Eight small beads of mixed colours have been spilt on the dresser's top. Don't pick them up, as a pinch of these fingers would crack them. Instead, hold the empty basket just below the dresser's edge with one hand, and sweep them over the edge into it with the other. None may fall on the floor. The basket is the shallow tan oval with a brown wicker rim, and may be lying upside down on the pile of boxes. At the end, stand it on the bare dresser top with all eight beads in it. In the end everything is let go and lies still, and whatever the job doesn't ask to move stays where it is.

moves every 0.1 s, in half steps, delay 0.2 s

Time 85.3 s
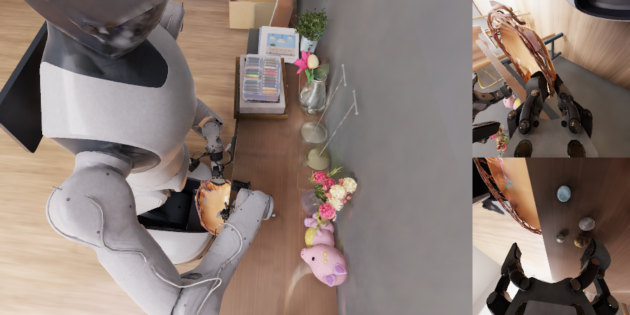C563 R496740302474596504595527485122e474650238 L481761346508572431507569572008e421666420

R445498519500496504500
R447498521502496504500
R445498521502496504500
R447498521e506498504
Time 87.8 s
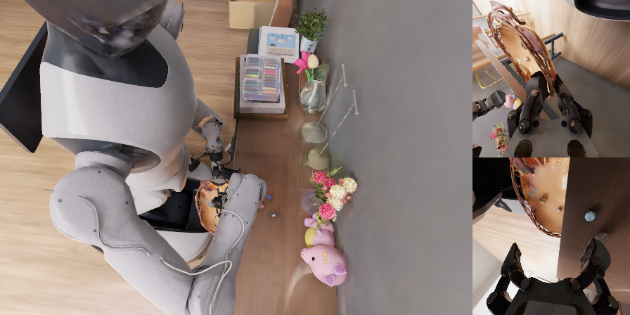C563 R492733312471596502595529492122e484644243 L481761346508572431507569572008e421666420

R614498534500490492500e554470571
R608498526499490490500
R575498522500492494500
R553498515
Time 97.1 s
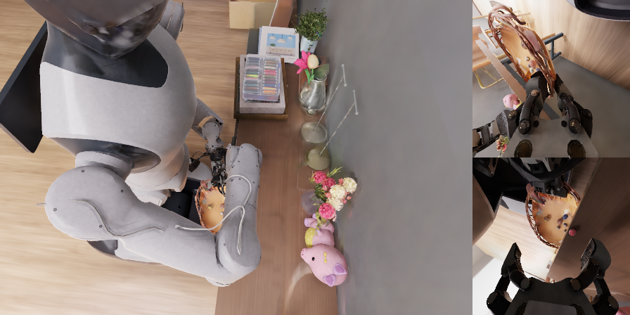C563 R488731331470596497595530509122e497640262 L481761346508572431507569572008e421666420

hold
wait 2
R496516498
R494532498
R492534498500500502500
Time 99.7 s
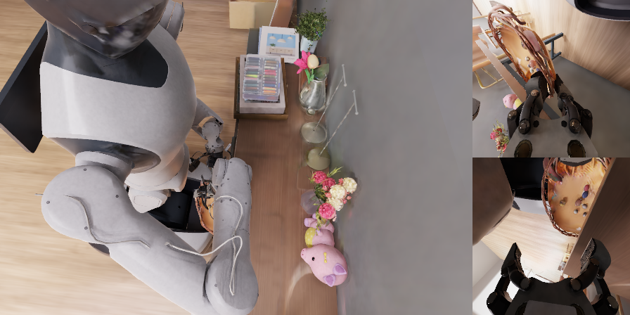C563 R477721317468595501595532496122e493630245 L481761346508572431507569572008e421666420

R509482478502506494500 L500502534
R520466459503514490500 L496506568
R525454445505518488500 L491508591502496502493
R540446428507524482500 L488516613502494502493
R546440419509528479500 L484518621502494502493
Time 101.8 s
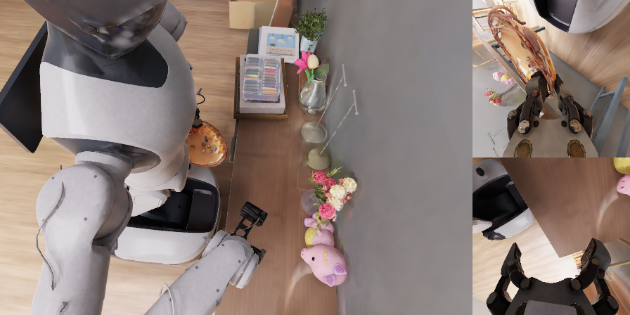C563 R506696273513597522585500448122e443611209 L453750416522571434492569572008e405633448

L499404478500492502493
L507422478500494500493
L526444471500496500493e471474476
L538462466500496502493e470500468
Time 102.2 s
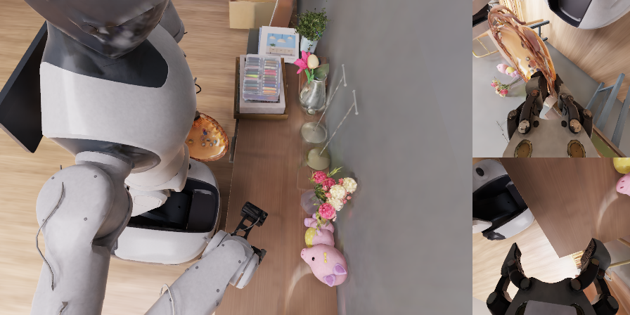C563 R506696273513597522585500448122e443611209 L454730412526571435487569571008e397618449

L570478452
L587492441
L596496429e513574485
L600498427498500496493e519588475
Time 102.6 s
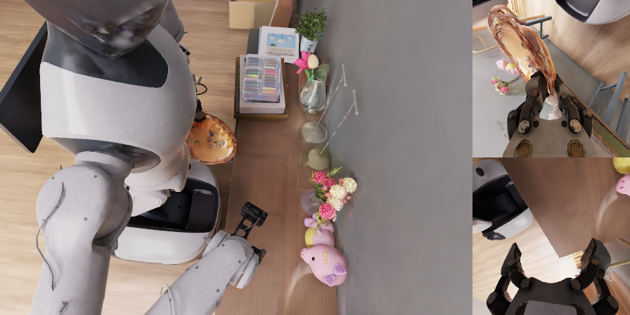C563 R506696273513597522585500448122e443611209 L465726403527572436484568571008e396621445

L610496426
L606496424
L606496424e548600461
L604498424e553604447
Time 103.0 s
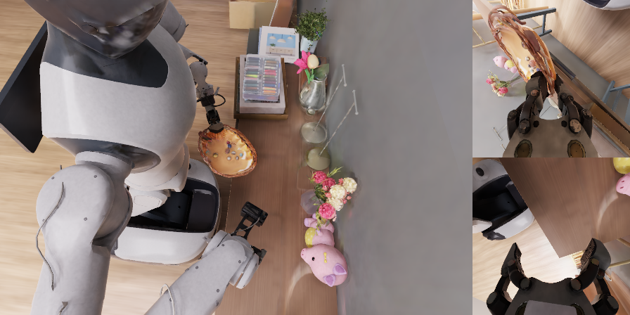C563 R506696273513597522585500448122e443611209 L483726391527572437484568571008e401635442

L610496424
L606496426
L591502435500500498493
L575506446e559558449
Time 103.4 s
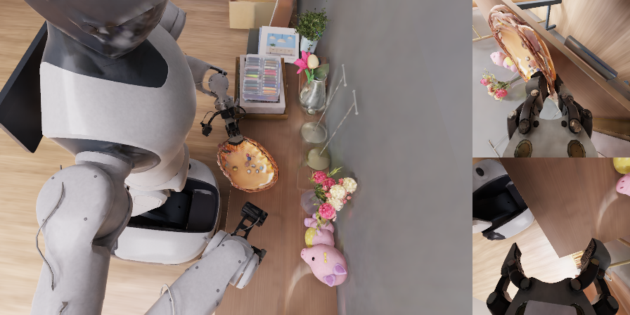C563 R506696273513597522585500448122e443611209 L503727376527572436484569571008e412654435

L550516463e538540454
L533524478
L516532491
L508534496
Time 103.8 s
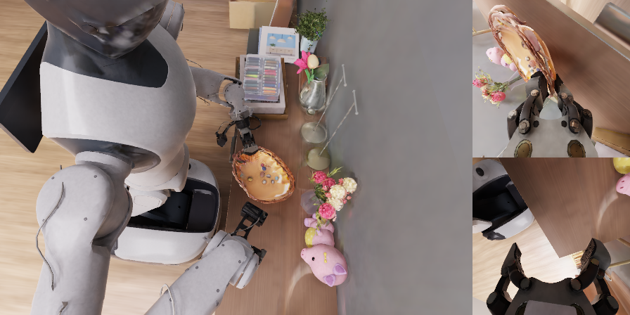C563 R506696273513597522585500448122e443611209 L516729367528572437485569571008e424664428

L504528498
L502522498
L502510498
L500504498
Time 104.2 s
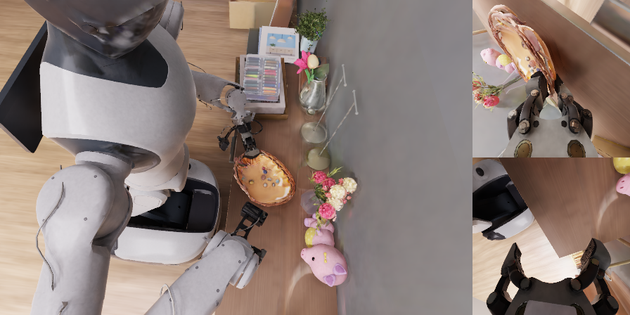C563 R506696273513597522585500448122e443611209 L518736366528572436485569571008e426666426

hold
hold
L500504500
L500506500
L500506500500498500521
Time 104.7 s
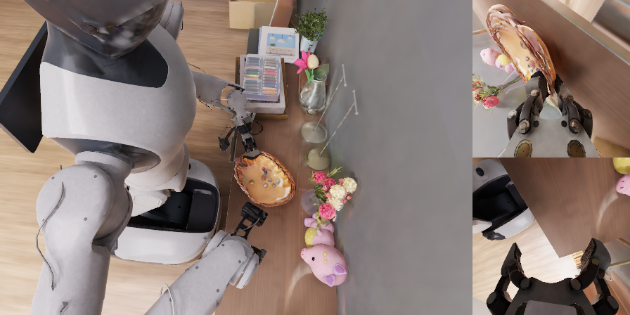C563 R506696273513597522585500448122e443611209 L518736366528572436485569571008e427666426

L498504500500500500521
L498502500500500500516
hold
hold
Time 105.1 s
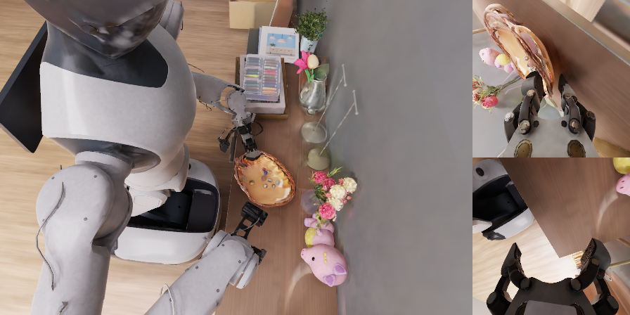C563 R506696273513597522585500448122e443611209 L518737366529572436485569571028e426666425

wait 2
L495488510
L491478521
L486466535500500500511
L482456541500500500511
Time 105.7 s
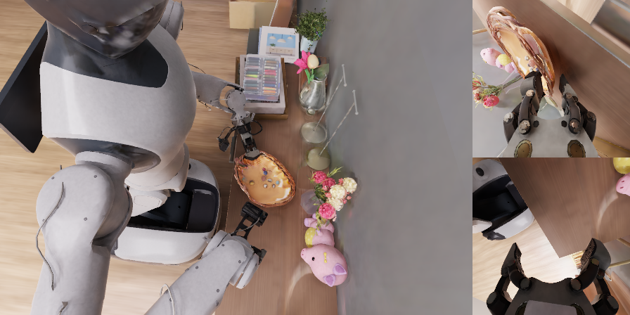C563 R506696273513597522585500448122e443611209 L517735367529571436485569571028e425665426

L482452543502500500515e468482508
L484450541502500500510e468484502
L490438533500498500521
L489430527500500500517
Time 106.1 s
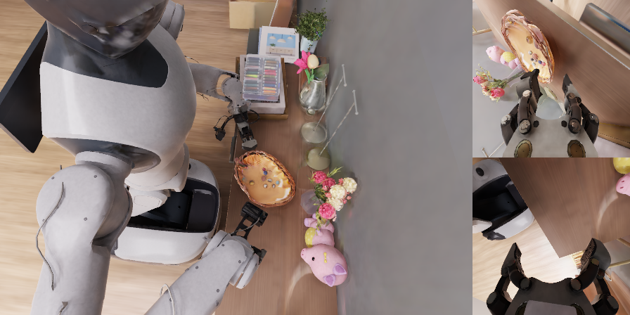C563 R506696273513597522585500448122e443611209 L514726374528572436485569571044e420662429

L493442520500500500517
L495458516500500500510e485498487
L496478508500500500505e491504480
L502492502
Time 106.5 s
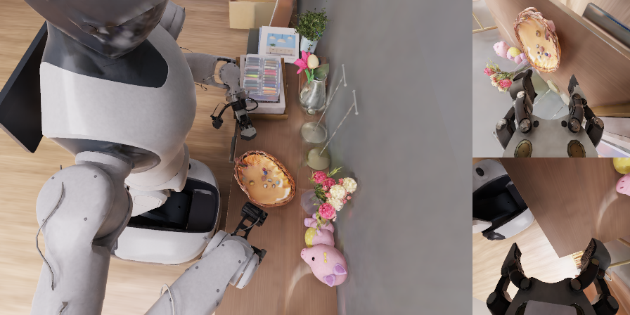C563 R506696273513597522585500448122e443611209 L512714379528572436484569571067e416659431

hold
hold
hold
hold
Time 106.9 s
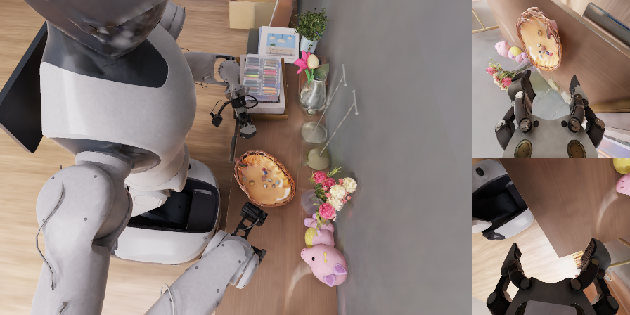C563 R506696273513597522585500448122e443611209 L512712380528571436484569570070e415659429

hold
hold
hold
hold
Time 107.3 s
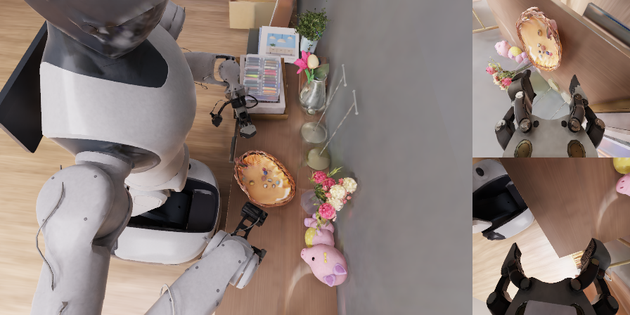C563 R506696273513597522585500448122e443611209 L512712380528571436484569570070e415659429

hold
hold
hold
hold
